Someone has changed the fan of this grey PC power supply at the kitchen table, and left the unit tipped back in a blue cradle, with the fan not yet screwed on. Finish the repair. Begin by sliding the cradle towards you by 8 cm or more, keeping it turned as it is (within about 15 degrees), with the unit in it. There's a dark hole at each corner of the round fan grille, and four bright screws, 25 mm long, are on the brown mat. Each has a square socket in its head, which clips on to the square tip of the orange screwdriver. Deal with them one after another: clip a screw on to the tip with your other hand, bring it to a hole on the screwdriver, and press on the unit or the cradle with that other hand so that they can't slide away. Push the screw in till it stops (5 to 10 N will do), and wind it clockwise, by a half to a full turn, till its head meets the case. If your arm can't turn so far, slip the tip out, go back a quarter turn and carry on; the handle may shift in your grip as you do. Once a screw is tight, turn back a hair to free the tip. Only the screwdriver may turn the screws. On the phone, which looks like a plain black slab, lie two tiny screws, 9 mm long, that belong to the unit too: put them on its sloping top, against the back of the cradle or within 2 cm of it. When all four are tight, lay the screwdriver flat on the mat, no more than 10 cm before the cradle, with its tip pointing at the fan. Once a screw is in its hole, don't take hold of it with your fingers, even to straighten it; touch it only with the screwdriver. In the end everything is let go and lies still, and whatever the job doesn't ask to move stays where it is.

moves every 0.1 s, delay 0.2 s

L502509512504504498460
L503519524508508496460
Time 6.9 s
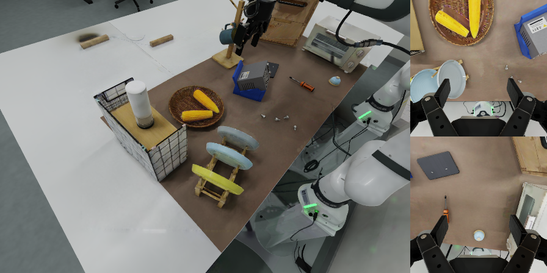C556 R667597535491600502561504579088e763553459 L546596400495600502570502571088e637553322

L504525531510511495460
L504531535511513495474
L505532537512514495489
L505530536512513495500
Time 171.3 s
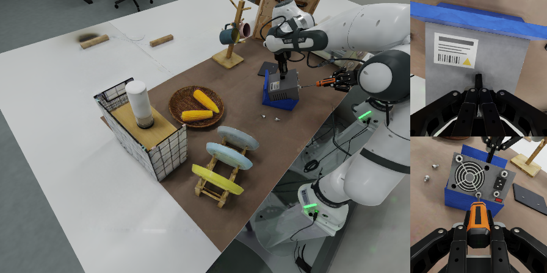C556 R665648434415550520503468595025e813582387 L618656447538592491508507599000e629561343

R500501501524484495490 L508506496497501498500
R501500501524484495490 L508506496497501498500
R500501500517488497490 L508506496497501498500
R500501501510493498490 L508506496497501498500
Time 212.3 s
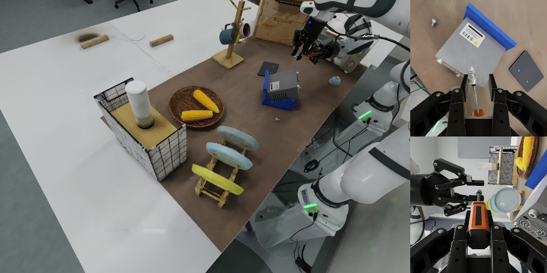C556 R643625458414489451489599496025e768551435 L621627449493600496460500592036e646554333

R504505507 L492497496
R504505507 L494498496
R503504506 L496498496
R502502504 L499499496
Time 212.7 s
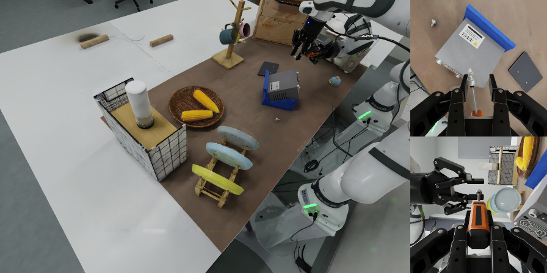C556 R644626459413489452490599495025e768551435 L619626449493600497459500591036e645554333

L500499497
R505501503 L500490496
R510501505 L499481496
R516501508 L500475496
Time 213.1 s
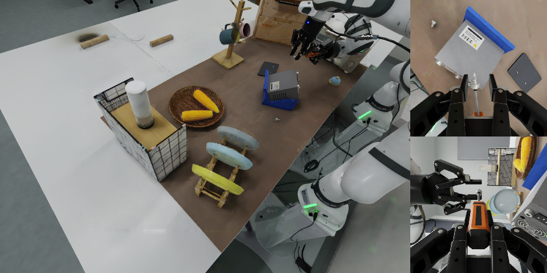C556 R645627460412489453490599495025e768551435 L619625449492600497458499591036e646554332

R521501508 L500473496
R518500503518500510490 L501481496
R513499499536502519490 L501489497
R509499495550503526490 L501497497
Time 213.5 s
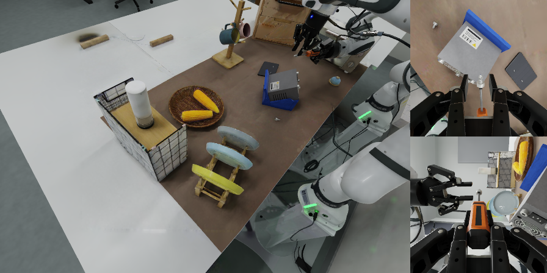C556 R648628464411489455489599497025e768551435 L619619449491600498458498591036e646554332

R506499493556504530490 L501500497
R505500492559504531490e500501495 L501501497
R504501492561504532490 L501501497
R504500492561504532490 L501500498
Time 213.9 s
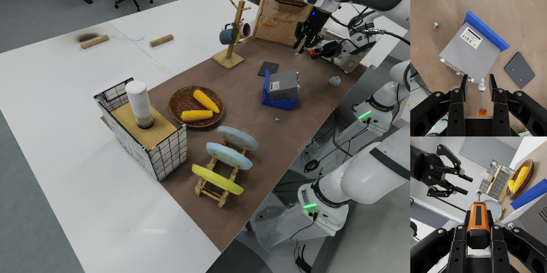C556 R649627465411489455466581547025e768551433 L619618448491600498459498591036e646554331

R504500492562504533490
R504500492562504533490
R504501493562505533490
R508499483550506518490 L500501502
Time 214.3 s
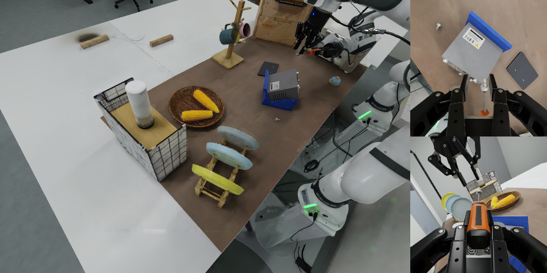C556 R649627465411488455454526585025e768551431 L619618447492600497459500591036e646554331

R512497474537508504490 L500502502
R515495466528510493490e548543378 L495515502499499494500
R518493459526511488490e568559369 L491529502499499489500
R518489466519509490490 L490528501499499489500
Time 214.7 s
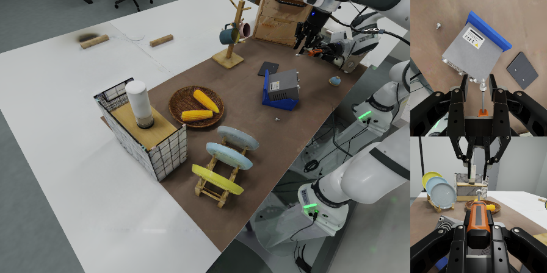C556 R650629462409495459460487591025e772555419 L619618448493600496459501591036e645554333

R520484470517510490490 L486536502499499488500
R520486474516511490490 L485540503499499486500
R517489481512510492490 L489532503500500489500
R516489477512510492490e565553465 L489536504501500488464
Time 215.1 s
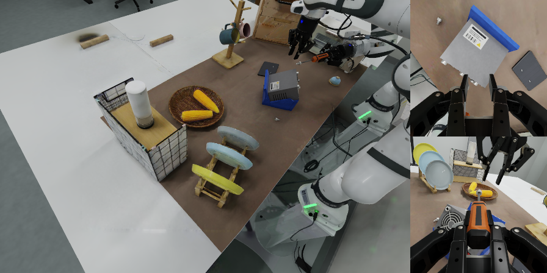C556 R653627452406514469466475591025e788568394 L616628447507599493459510591036e640556336

R516492475513512490490e565552476 L490539504501499487464
R513495480511509491490 L493531504501499491467
R513494475513509490490 L496536502501499490482
R513493474514511488490 L500539501501499489500
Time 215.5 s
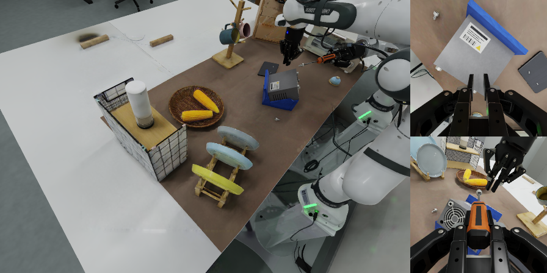C556 R657625446405525481473468591025e805581384 L613638448522597491461517590004e635559340

R513494472516513486490 L508544499500499488500
R512493469517513486490e540514514 L512546497500498489500
R508492475513509491490e528504515 L512537497501498492500
R507502482513509491490 L509525497501499497500
